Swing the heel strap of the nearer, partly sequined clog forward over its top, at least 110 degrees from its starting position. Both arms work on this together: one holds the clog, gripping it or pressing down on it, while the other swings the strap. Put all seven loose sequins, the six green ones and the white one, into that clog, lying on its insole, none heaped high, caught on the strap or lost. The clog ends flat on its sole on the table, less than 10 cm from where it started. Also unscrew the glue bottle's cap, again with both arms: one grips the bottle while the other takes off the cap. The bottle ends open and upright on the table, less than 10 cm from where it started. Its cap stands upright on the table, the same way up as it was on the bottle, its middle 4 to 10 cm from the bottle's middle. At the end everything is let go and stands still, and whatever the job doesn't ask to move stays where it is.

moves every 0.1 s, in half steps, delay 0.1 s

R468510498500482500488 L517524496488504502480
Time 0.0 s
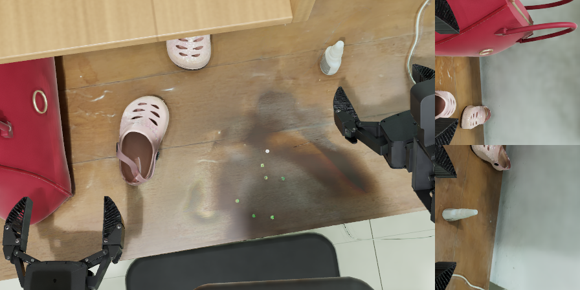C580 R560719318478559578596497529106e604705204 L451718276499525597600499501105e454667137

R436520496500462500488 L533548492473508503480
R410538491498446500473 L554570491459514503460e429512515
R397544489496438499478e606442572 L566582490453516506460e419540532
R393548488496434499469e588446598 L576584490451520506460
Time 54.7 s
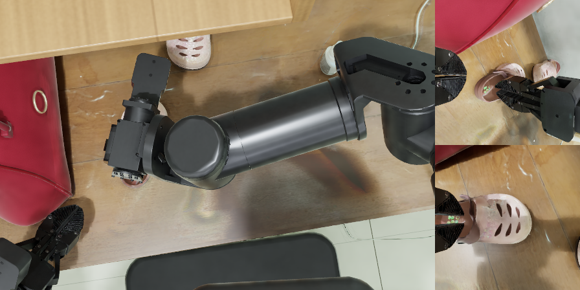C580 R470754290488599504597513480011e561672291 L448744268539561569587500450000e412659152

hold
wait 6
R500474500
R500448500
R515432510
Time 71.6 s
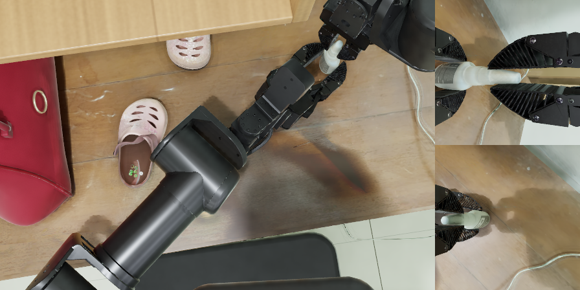C580 R552737333500600500583500444016e618657281 L553756335566542563569500428036e457711232

R502498500500430500490
R502498500500436498490
R500494500500454498490
R500490502500472500490
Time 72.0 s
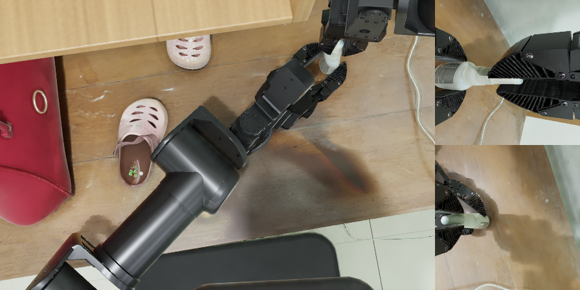C580 R552737333500600500599500489016e616654284 L553756335566542563569500427036e457711232

R500476502500488500490
R500464502
R498454502
R499450504
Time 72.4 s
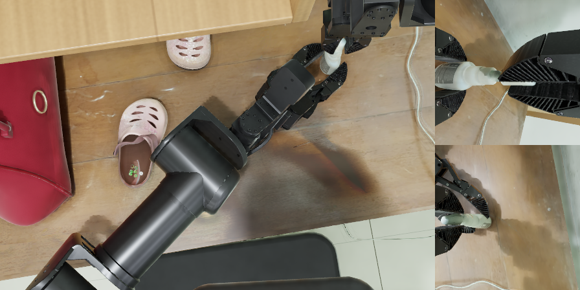C580 R552732333501600500600499498016e615652285 L554756335566542563569500427036e457711232

R499466506
R499486504e502482502
Re502486502
R502496502
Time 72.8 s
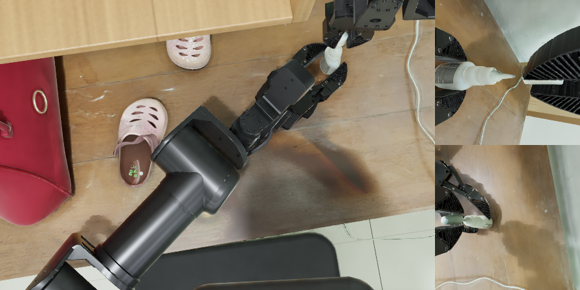C580 R552728333500600500600500498016e616649285 L554756335566542563569500427036e457711232

R502496502
hold
hold
hold
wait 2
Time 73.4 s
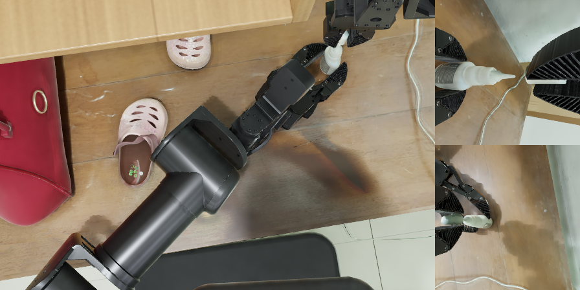C580 R552727333500600500600500498016e617648285 L554756335566542563569500427036e457711232

hold
R509502479 L500500500500500500515
R517504460 L500500500500500500515
R524508443 L500500500500500500526
R524512437 L502496500500500500519e484492518
R521536444 L487490488500500500512e463494509
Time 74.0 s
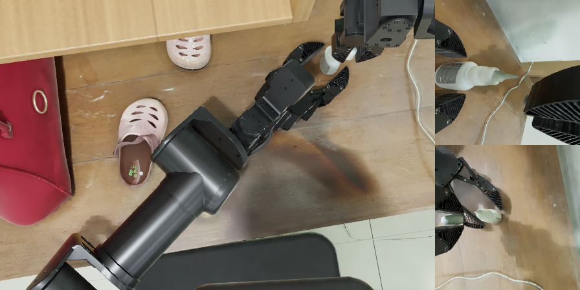C580 R555727326500600501600500497016e622648280 L553757334566543562569500428054e456711232

R516556454 L473486476
R510580469 L462484463
R504594484 L460482452
R501600492 L450474449
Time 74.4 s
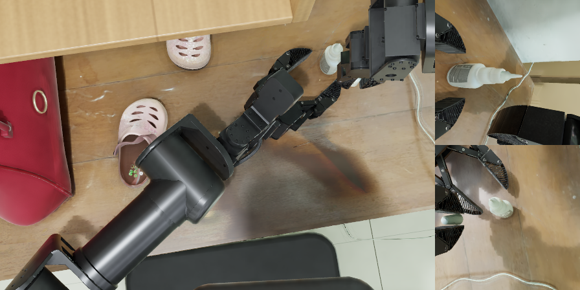C580 R558739319500600502600500498016e626652276 L548755329566543562569501427062e448710230

R499600492 L447468445
R499584492 L443462442e425486456
R501570492 L443458440e425482456
R501544496 L452464451
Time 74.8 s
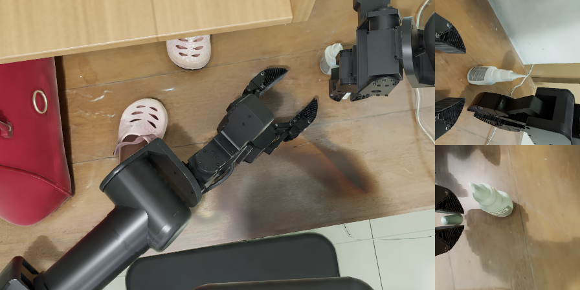C580 R558757319500600501600500498016e622658277 L536749319565543562569501427062e435709221

R501526496 L465472459
R498516498 L483484478
R498518498 L495494489
R498512498
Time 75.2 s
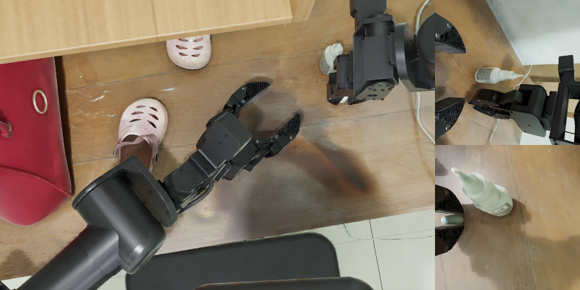C580 R559761318500600501600500498016e621660278 L530744313566542562569501427062e427707216

R498506498
R498504500
R498504500
hold
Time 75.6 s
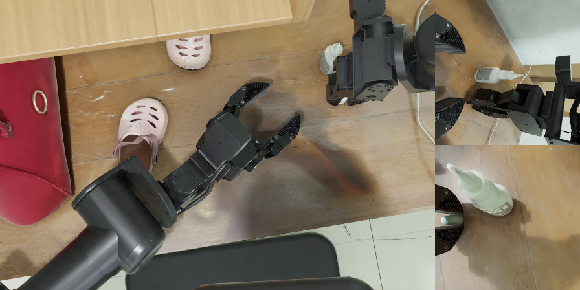C580 R559762318501600500600500498016e621660278 L530744313566542562569501427062e427707215

hold
hold
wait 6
R498502498500500500517
R498502498500500500517
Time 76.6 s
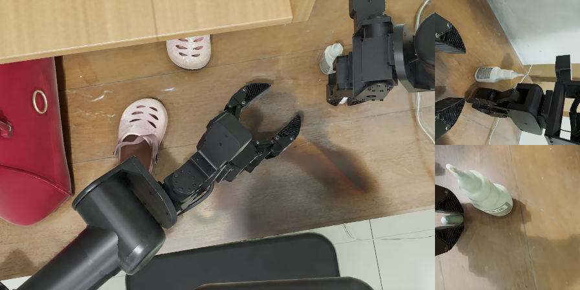C580 R559762318501600500600499498016e621660278 L530744312566543562569500427062e427707216

R498502498500500500515
R498502500500500500507
R498500500
hold
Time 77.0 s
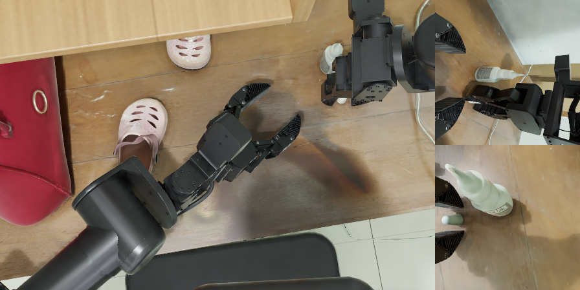C580 R558763318501600500600499498031e621660278 L530744312566543562569500427062e427707216

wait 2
R500480500
R500460498
R502442496
R507438491
